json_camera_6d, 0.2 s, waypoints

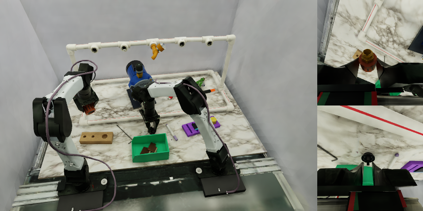R -36 123 1092, -1 71 70, 93 -26 27, 22. L -362 6 1025, -31 35 88, 79 -43 44, 52. Camera 886, 0 -72 -70
{"right": {"position": [-0.036, 0.123, 1.092], "rotation": [-0.379, -0.651, 0.657, 0.925, -0.262, 0.274], "gripper": 0.022}, "left": {"position": [-0.362, 0.006, 1.025], "rotation": [-0.534, -0.833, 0.146, 0.788, -0.427, 0.442], "gripper": 0.052}}

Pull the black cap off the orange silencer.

{"right": {"position": [-0.036, 0.126, 1.095], "rotation": [-0.382, -0.652, 0.655, 0.924, -0.263, 0.277], "gripper": 0.024}, "left": {"position": [-0.362, 0.006, 1.025], "rotation": [-0.542, -0.827, 0.150, 0.785, -0.433, 0.443], "gripper": 0.011}}
